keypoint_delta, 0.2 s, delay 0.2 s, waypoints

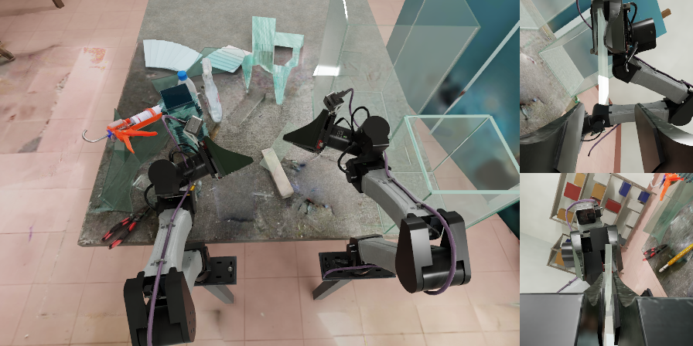R 61 558 427, -94 -11 33, 2 92 39, 5. L -45 569 367, 90 -13 42, 11 -86 -50, 53. Camera 868, -2 87 50, 100 2 0

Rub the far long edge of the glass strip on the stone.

R501493498509486513507477510 L506496494494487507503503498
